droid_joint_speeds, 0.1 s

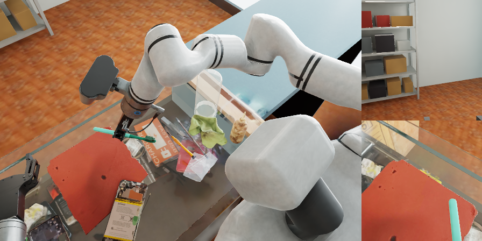R joints 93 101 -109 -70 -121 -92 218, 410 93 75, 34 25 -91, 59 -81 0, 10. L joints -1 -108 45 121 108 75 -151, 430 314 157, 92 -27 -27, -29 -96 -1, 62. Camera 45 200 651, 42 -36 -83, -65 -76 0

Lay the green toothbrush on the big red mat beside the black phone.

[0.18, 0.44, -0.16, 0.56, -0.18, 0.44, -0.07, 0.99, 0.00, 0.00, 0.00, 0.00, 0.00, 0.00, 0.00, 0.00]
